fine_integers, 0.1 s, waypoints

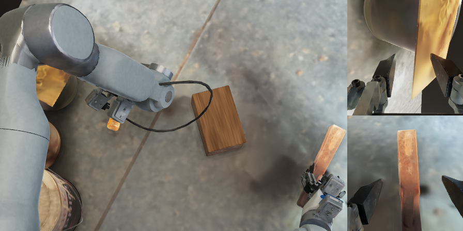R 417 -363 85, 75 -16 -64, -20 -98 0, 76. L 441 367 205, 13 75 -64, 4 64 76, 43. Camera 136 3 1329, 24 8 -97, 31 -95 0
41733,-36267,8520,27572,-2740,12825,7586,44130,36652,20535,1396,27561,12760,4347

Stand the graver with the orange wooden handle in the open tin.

41733,-36273,8517,27617,-2720,12987,7662,43564,32699,18489,1003,27622,10555,6198
